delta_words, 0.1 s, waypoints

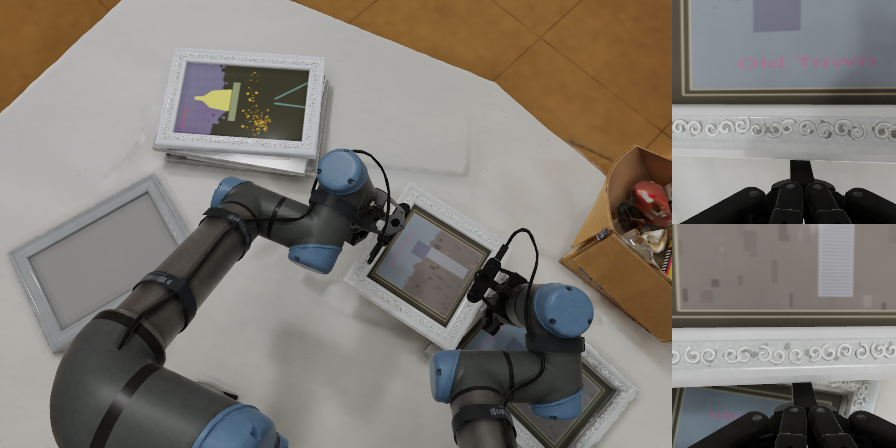R 311 1043 179, -6 98 21, 55 -14 82, 1. L 75 1043 338, 22 97 1, -55 14 -82, 1. Camera 1148, 0 95 31, 100 0 0

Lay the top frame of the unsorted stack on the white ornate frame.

R right 8 up 1 near 8 ccw 2 tipleft 1 close 1 L right 15 down 1 near 12 tipright 1 close 1
